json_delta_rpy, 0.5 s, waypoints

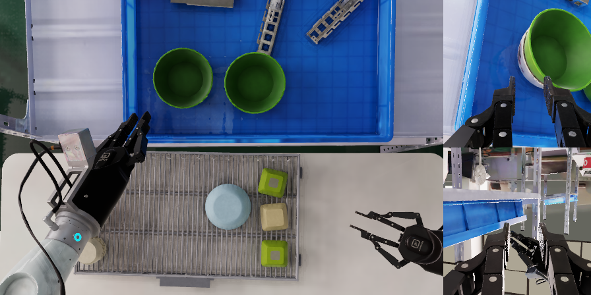R 467 -74 329, 33 90 -29, -94 34 -2, 25. L 651 358 433, 77 -24 -59, 7 -89 45, 25. Camera 542 163 1366, 6 4 -100, 3 -100 -4

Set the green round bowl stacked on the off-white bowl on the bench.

{"right": {"rotation": {"roll": 0.1, "pitch": 0.0, "yaw": 0.1}, "grip": 0.27}, "left": {"position": {"x": 59.1, "y": -9.3, "z": -1.8}, "rotation": {"roll": 10.9, "pitch": -0.4, "yaw": -2.0}, "grip": 0.27}}
